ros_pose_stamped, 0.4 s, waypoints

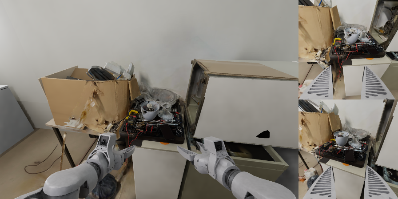R 450 -161 170, 86 21 -47, 24 -97 0, 95. L 450 151 170, 83 -18 -53, -21 -98 0, 91. Base. Camera 46 31 644, 88 0 -48, 0 -100 1
right_pose: {position: {x: 0.4496, y: -0.1606, z: 0.1697}, orientation: {x: -0.850, y: -0.104, z: -0.512, w: 0.064}}
right_gripper: {position: 0.0947}
left_pose: {position: {x: 0.4498, y: 0.1509, z: 0.1704}, orientation: {x: 0.870, y: -0.094, z: 0.481, w: 0.049}}
left_gripper: {position: 0.0913}
base: {forward: 0.0000, left: 0.0000, turn_left: 0.000}

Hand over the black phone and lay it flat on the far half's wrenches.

right_pose: {position: {x: 0.4497, y: -0.1606, z: 0.1699}, orientation: {x: -0.850, y: -0.104, z: -0.512, w: 0.063}}
right_gripper: {position: 0.0945}
left_pose: {position: {x: 0.4499, y: 0.1511, z: 0.1704}, orientation: {x: 0.870, y: -0.094, z: 0.482, w: 0.049}}
left_gripper: {position: 0.0918}
base: {forward: 0.0195, left: -0.0010, turn_left: -0.001}
